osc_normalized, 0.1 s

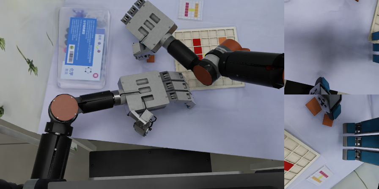R 538 16 25, 17 -23 -96, -98 -17 -14, 18, tips -100 -69 134, -90 -98 127, -65 -114 123, -39 -129 119. L 270 -5 33, -12 15 -98, 70 -69 -19, 141, tips -105 37 147, -155 202 129, -125 219 128, -94 233 128. Camera 85 36 907, 28 -1 -96, -4 -100 0

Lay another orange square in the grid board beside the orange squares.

[0.019, -0.006, -0.029, 0.000, 0.000, 0.000, 0.71, 0.000, 0.000, 0.000, 0.000, 0.000, 0.000, 0.000, 0.000, 0.000, 0.000, 0.000, 0.000, 0.000, 0.000, 0.000, 0.000, 0.000, 0.000, -0.96, 0.000, 0.000, 0.000, 0.000, 0.000, 0.000, 0.000, 0.000, 0.000, 0.000, 0.000, 0.000]
